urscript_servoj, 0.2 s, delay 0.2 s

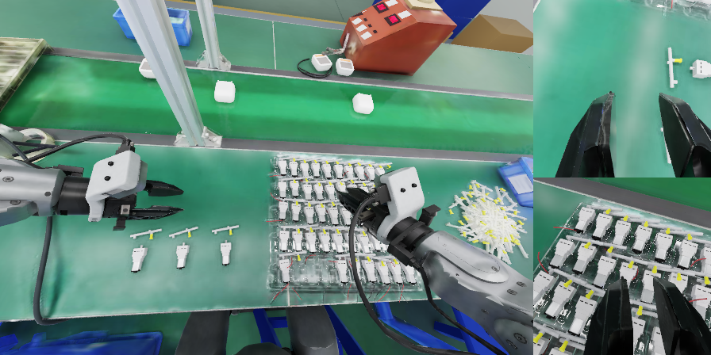R joints 11 -41 -3 -36 44 42 -1, 259 -183 88, 78 27 -57, 32 -95 0, 18. L joints -81 85 -112 0 -59 -16 -38, 252 140 88, 14 -73 -67, -98 -20 1, 29. Camera 153 1 377, 44 -8 -89, -5 -100 7
servoj([0.1886, -0.7187, -0.0565, -0.6305, 0.7601, 0.7313, -0.0113]) # right
rq_move(199) # right
servoj([-1.4181, 1.4754, -1.9592, 0.0081, -1.0326, -0.2818, -0.6640]) # left
rq_move(161) # left

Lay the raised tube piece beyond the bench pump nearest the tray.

rq_move(196) # right
servoj([-1.4229, 1.4771, -1.9499, 0.0219, -1.0479, -0.2831, -0.6731]) # left
rq_move(158) # left
